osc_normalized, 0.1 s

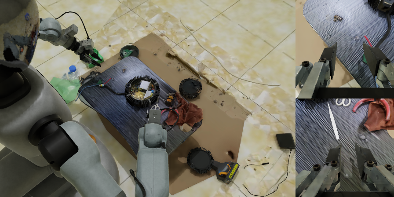R 374 -187 99, 43 38 -82, 66 -75 0, 21. L 412 273 112, 47 -42 -77, -66 -75 1, 40. Camera -34 -574 1187, 37 40 -84, 73 -68 0

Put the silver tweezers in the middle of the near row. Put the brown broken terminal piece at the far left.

[0.029, 0.070, -0.036, -0.040, 0.038, 0.051, 0.58, 0.057, -0.028, -0.034, 0.038, 0.039, -0.066, 0.14]
